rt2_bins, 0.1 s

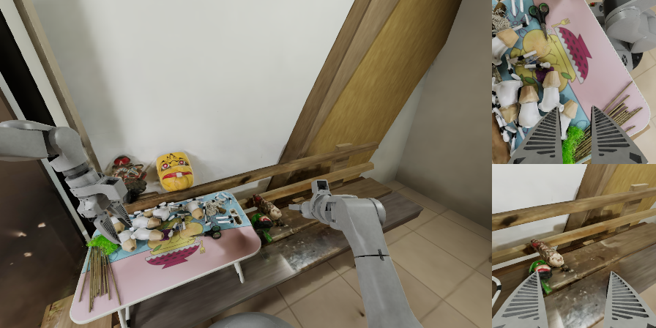R 508 -227 64, 76 0 -65, -1 -100 -1, 119. L 341 437 108, 0 -19 -98, -100 5 -1, 56. Base. Camera -119 23 639, 86 0 -50, 0 -100 0

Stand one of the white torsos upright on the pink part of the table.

0 128 128 128 128 128 128 3 128 128 128 128 128 128 136 132 127 127
